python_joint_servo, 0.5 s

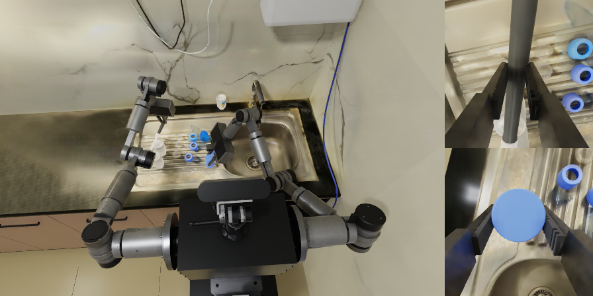R joints 160 -123 -76 -44 4 108 -73, 413 81 290, -9 47 -88, 98 18 0, 38. L joints -161 -98 111 -41 -17 101 -9, 629 298 322, 16 -3 -99, -20 -98 0, 16. Camera -175 23 1314, 53 -1 -84, -5 -100 -3
right.servo_j([2.792, -2.151, -1.335, -0.768, 0.070, 1.882, -1.279])
right.gripper.move(0.038)
left.servo_j([-2.810, -1.705, 1.946, -0.721, -0.301, 1.767, -0.161])
left.gripper.move(0.016)

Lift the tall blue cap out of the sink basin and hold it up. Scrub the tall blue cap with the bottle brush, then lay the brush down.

right.servo_j([2.647, -2.193, -1.367, -0.863, -0.064, 1.666, -0.948])
right.gripper.move(0.000)
left.servo_j([-2.741, -1.626, 1.947, -0.626, -0.333, 1.614, 0.039])
left.gripper.move(0.000)
